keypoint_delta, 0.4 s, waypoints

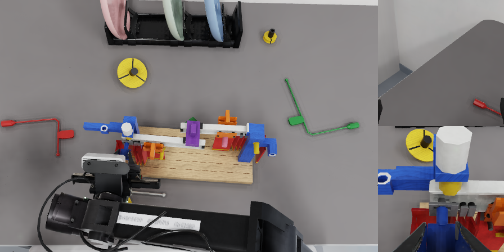R -107 694 249, 6 47 88, 100 0 -6, 21. L -422 580 167, -54 38 75, 80 -6 60, 85. Camera 853, 4 91 42, 100 -4 0

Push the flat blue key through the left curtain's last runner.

R514501498495492500452501503 L500500500504500503497500498
